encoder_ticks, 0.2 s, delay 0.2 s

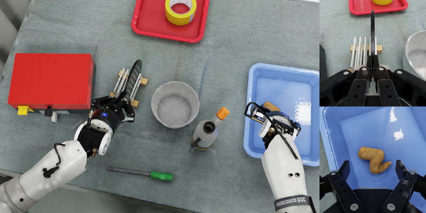R joints -33 -23 37 -62 41 31 41, 522 -327 62, 56 -15 -82, -26 -97 0, 80. L joints -17 20 -42 -101 -67 35 -43, 453 132 134, 81 -11 -58, -14 -99 0, 6. Camera 156 -42 1052, 30 6 -95, 21 -98 0
1673,1781,2468,1345,2509,2398,2513,80,1858,2280,1566,903,1285,2450,1561,6

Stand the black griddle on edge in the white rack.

1636,1824,2469,1472,2504,2339,2463,79,1858,2280,1566,902,1286,2450,1560,28
